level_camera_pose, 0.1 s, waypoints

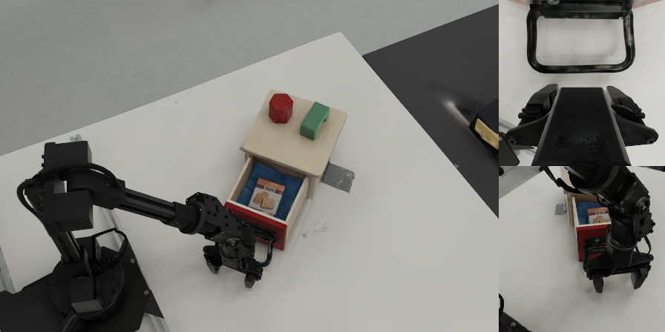R -34 930 361, -1 100 0, 92 0 -40, 55. Camera 977, -1 85 52, 100 1 0
R492733340499600500592500460055

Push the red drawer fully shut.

R494732345500600500592500461056
